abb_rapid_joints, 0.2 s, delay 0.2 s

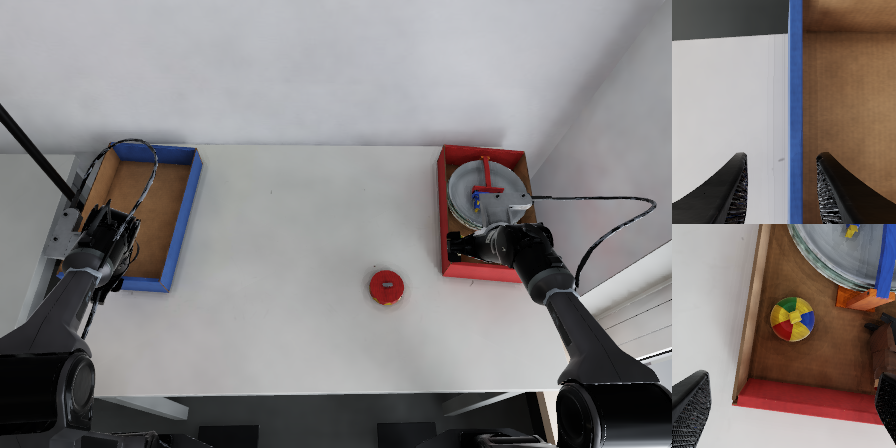R joints 0 91 -59 -2 40 0, 359 -293 110, 38 0 -93, 5 -100 2, 93. L joints 3 91 -60 26 59 -97, 295 394 99, 3 40 -92, 100 -4 1, 40. Camera -3 1 850, 48 -3 -87, 1 -100 3
T_ROB_R: MoveAbsJ [0.1,91.0,-58.9,-2.4,40.5,-0.4], vmax, fine, tool0;
T_ROB_R: g_MoveTo 92.8;
T_ROB_L: MoveAbsJ [2.5,90.7,-59.9,26.0,58.9,-96.7], vmax, fine, tool0;
T_ROB_L: g_MoveTo 39.6;

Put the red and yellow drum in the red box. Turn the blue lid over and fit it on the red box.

T_ROB_R: MoveAbsJ [11.1,92.9,-63.9,-2.1,49.6,-0.8], vmax, fine, tool0;
T_ROB_R: g_MoveTo 93.8;
T_ROB_L: g_MoveTo 40.0;
